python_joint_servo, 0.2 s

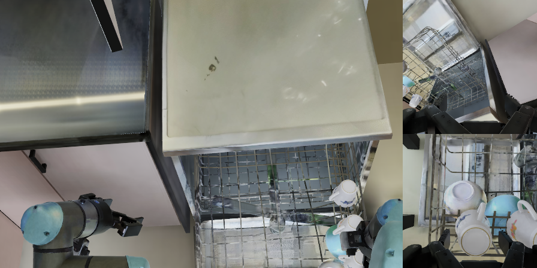R joints 77 -57 131 -162 -83 76, 458 -235 -825, 1 14 -99, 100 3 1, 74. L joints 86 -92 128 -152 -106 28, 507 332 -530, 41 -29 -87, 57 82 -1, 87. Camera -1 10 713, 49 10 -87, -1 -99 -12
right.servo_j([1.348, -0.994, 2.279, -2.835, -1.442, 1.329])
right.gripper.move(0.074)
left.servo_j([1.498, -1.609, 2.232, -2.659, -1.846, 0.486])
left.gripper.move(0.087)

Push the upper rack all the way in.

right.servo_j([1.349, -0.997, 2.280, -2.829, -1.444, 1.328])
left.gripper.move(0.088)
